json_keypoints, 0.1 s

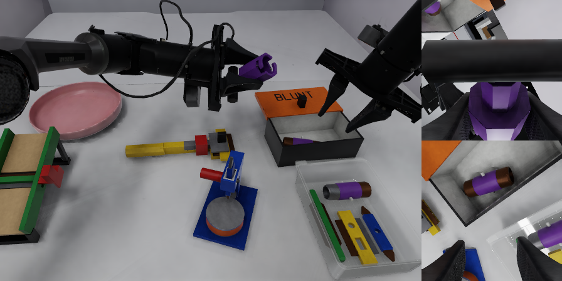R 363 -244 141, 19 28 -94, -49 -80 -34, 44. L 460 -117 169, 1 -98 -19, 87 -8 48, 42. Camera -2 -16 427, 74 -4 -67, -5 -100 0
{"right": {"points": [340.7, -277.6, 254.3, 378.9, -218.2, 152.1, 347.5, -269.7, 130.5]}, "left": {"points": [459.1, 0.7, 191.7, 487.1, -119.8, 184.2, 433.1, -114.6, 154.4]}}

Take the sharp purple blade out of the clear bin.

{"right": {"points": [332.8, -272.3, 251.0, 375.4, -225.0, 144.3, 332.5, -270.3, 126.8]}, "left": {"points": [459.1, 0.7, 191.7, 468.9, -118.0, 174.1, 451.4, -116.4, 164.5]}}
